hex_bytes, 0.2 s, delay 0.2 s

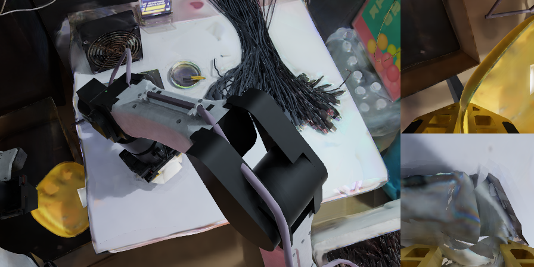R -22 681 252, 28 96 7, 72 -26 65, 38. L -292 759 183, 35 93 10, 92 -36 16, 3. Camera 711, 6 91 42, 100 -7 0

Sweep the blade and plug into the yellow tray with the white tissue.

8766E07B37F27F57FCA03800800800800800800FFF
